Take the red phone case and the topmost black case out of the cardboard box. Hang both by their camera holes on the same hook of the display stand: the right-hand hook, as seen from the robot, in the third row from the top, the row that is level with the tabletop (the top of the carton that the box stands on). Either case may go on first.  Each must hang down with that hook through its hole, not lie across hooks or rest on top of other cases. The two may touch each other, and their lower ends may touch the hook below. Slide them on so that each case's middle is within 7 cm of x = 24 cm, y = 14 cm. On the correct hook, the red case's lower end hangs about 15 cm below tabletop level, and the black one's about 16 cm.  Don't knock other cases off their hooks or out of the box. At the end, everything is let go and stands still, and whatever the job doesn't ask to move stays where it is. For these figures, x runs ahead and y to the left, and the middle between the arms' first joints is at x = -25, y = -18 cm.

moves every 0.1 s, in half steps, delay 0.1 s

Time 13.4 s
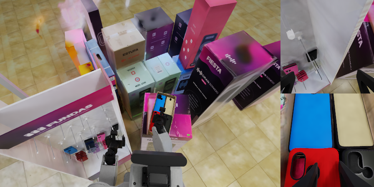C560 R540807374520570568596501470028e550794234 L457797333507562578600498493089e451780183

R502504500500500500486
R502504500500500500491
R502504500498500500491
R502504500498500500491
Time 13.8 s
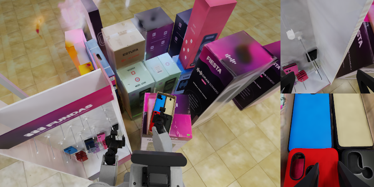C560 R541807374520570569595502470027e550794234 L457797333507562578600498493089e451780183

R502504498
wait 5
R500488500 L510496495497504492500
R500476498 L517494491497508484500
R495450492504492500490 L523492488495510480500
R491428487510486499490 L523490488495508480500
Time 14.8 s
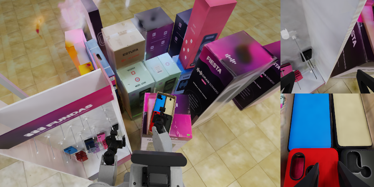C560 R540805373520571568596501471027e550794234 L460796332514562577599490490089e450780183

R497426484512486499490 L521492488495508482500e478496498
R490450477509486513490 L523490486494510478500e470496496
R484468469504486528490 L529492482492514475500
R477478458501486534490 L529492480492514475500
